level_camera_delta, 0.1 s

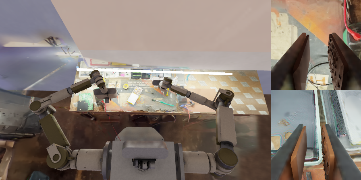R 203 1284 623, 4 73 69, 100 0 -6, 14. L -217 1172 379, 0 100 0, -100 0 -6, 17. Camera 1314, -1 93 36, 100 1 0

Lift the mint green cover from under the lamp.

R503500500500499501499 L500500500500500500500
